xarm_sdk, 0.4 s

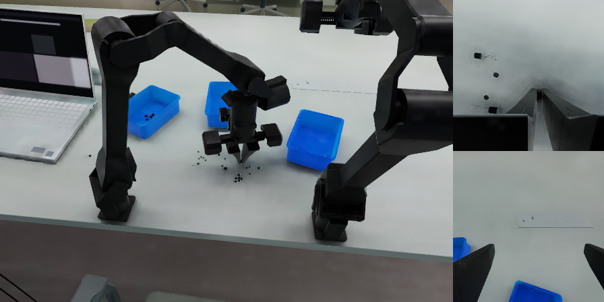R 351 -232 281, 76 -2 -65, -1 -100 1, 86. L 172 -33 12, 0 0 -100, 28 -96 0, 5. Camera -341 -42 557, 70 6 -71, 10 -100 1
right.set_servo_cartesian([351.0, -232.3, 281.4, 178.8, -49.4, 0.4])
right.set_gripper_position(847)
left.set_servo_cartesian([172.4, -33.3, 12.0, 179.9, -0.3, 16.5])
left.set_gripper_position(45)

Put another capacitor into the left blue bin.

right.set_servo_cartesian([351.0, -232.3, 281.6, 178.8, -49.5, 0.5])
right.set_gripper_position(848)
left.set_servo_cartesian([172.7, -33.8, 16.3, 179.9, -0.3, 15.9])
left.set_gripper_position(0)
